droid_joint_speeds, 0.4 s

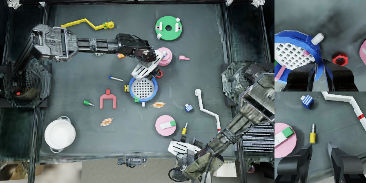R joints 47 28 2 -10 88 -17, -229 -210 62, 47 -20 -86, -37 -93 1, 31. L joints 9 39 -14 -14 59 -122, 31 -67 29, -19 -15 -97, 72 -69 -4, 7. Camera -264 -1 990, 24 0 -97, -1 -100 0

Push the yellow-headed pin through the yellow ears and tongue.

[-0.05, 0.11, -0.06, -0.02, 0.04, 0.02, 0.54, 0.00, 0.00, 0.00, 0.00, 0.00, 0.00, 1.00]
